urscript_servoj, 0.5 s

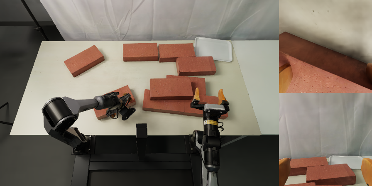R joints -7 0 -1 -2 3 4, 180 -316 257, 99 -11 9, -11 -99 -3, 100. L joints -52 91 -38 16 30 74, 202 107 46, 28 -5 -96, -65 73 -22, 100. Camera -177 -5 952, 46 1 -89, -1 -100 -1
servoj([-0.1308, 0.0000, -0.0216, -0.0306, 0.0519, 0.0695]) # right
rq_move(0) # right
servoj([-0.9109, 1.5859, -0.6618, 0.2715, 0.5240, 1.2855]) # left
rq_move(0) # left

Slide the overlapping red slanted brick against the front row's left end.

servoj([-0.8960, 1.6570, -0.6679, 0.3619, 0.4459, 1.5319]) # left
